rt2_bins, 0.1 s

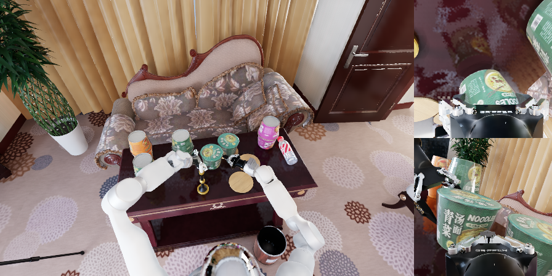R 741 -78 74, 66 72 -19, 75 -62 25, 0. L 717 17 75, 49 -56 -66, 86 41 29, 96. Camera -86 43 1111, 69 -3 -72, -8 -100 -3

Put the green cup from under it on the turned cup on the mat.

0 133 126 147 130 125 128 255 132 127 146 123 127 127 23
